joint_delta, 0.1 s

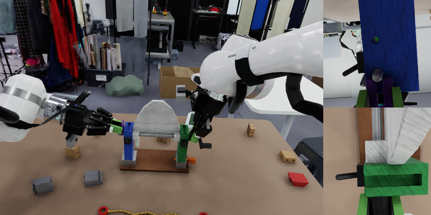R joints 30 -1 -5 -125 17 132 -73, 499 -123 145, 4 26 -96, 100 -1 4, 25. L joints -20 7 16 -129 -83 103 -43, 502 126 166, -1 -97 -26, 100 -1 -1, 27. Camera -115 16 593, 87 -3 -49, -1 -100 6

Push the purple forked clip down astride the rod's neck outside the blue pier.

R500500500500500500500475 L500507500500497498507473
